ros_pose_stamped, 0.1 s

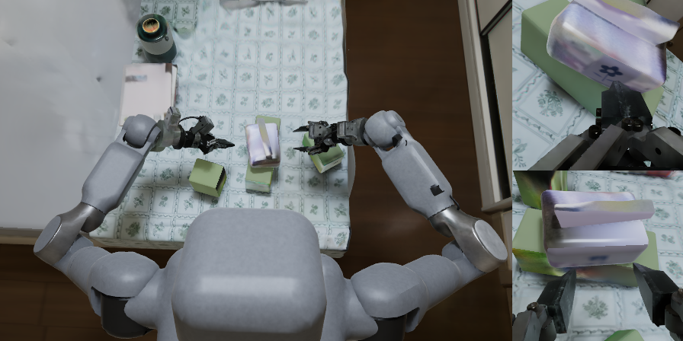R 480 -104 193, 14 71 -69, 97 6 25, 52. L 462 95 168, 13 -82 -55, -81 -41 42, 0. Camera 19 -7 1353, 29 2 -96, 5 -100 0
right_pose: {position: {x: 0.4803, y: -0.1039, z: 0.1935}, orientation: {x: -0.593, y: -0.703, z: -0.343, w: 0.193}}
right_gripper: {position: 0.0522}
left_pose: {position: {x: 0.4624, y: 0.0950, z: 0.1684}, orientation: {x: 0.797, y: -0.377, z: 0.266, w: 0.390}}
left_gripper: {position: 0.0000}

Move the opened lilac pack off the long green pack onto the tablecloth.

right_pose: {position: {x: 0.4830, y: -0.0994, z: 0.1864}, orientation: {x: -0.578, y: -0.717, z: -0.336, w: 0.197}}
right_gripper: {position: 0.0516}
left_pose: {position: {x: 0.4627, y: 0.0960, z: 0.1682}, orientation: {x: 0.798, y: -0.378, z: 0.266, w: 0.387}}
